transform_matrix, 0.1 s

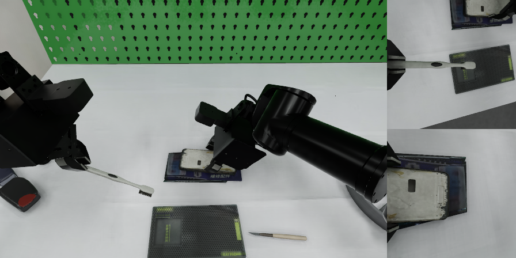R 555 -28 30, 5 48 -88, 99 -12 -1, 73. L 412 240 207, -6 -33 -94, -98 18 0, 10. Camera 131 26 580, 70 -2 -71, -2 -100 1
right matrix: 0.107 0.993 0.048 0.555 0.869 -0.117 0.481 -0.028 0.484 -0.010 -0.875 0.030; gripper: 0.073
left matrix: -0.167 -0.984 -0.063 0.412 -0.927 0.179 -0.330 0.240 0.336 0.004 -0.942 0.207; gripper: 0.010

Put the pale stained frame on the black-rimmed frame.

right matrix: 0.104 0.993 0.047 0.557 0.870 -0.114 0.480 -0.026 0.482 -0.009 -0.876 0.026; gripper: 0.038
left matrix: -0.167 -0.984 -0.064 0.412 -0.927 0.178 -0.330 0.240 0.336 0.004 -0.942 0.207; gripper: 0.003
